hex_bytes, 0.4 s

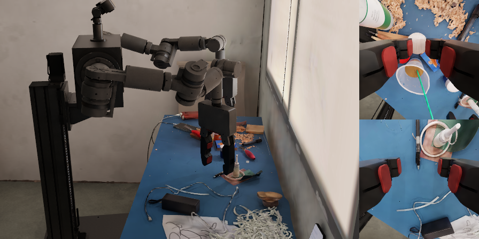R 165 827 1673, 5 100 4, 68 0 -73, 106. L 212 795 2096, 3 100 5, 77 0 -64, 43. Camera 884, 0 34 94, 100 0 0

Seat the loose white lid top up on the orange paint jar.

8008008008008008000058218177E27FD7F38029A7
